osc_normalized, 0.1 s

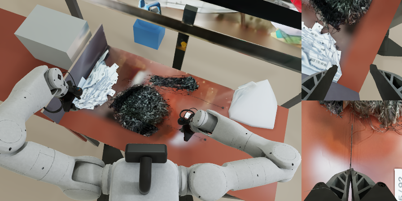R 276 -187 44, 8 29 -95, 95 -30 -1, 0. L 350 337 222, 1 -17 -98, -100 -8 0, 60. Camera -26 -8 1203, 38 -1 -93, 2 -100 2

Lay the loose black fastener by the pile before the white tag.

[-0.030, -0.069, -0.011, -0.020, -0.004, -0.020, 1.00, 0.000, 0.000, 0.000, 0.000, 0.000, 0.000, -0.47]
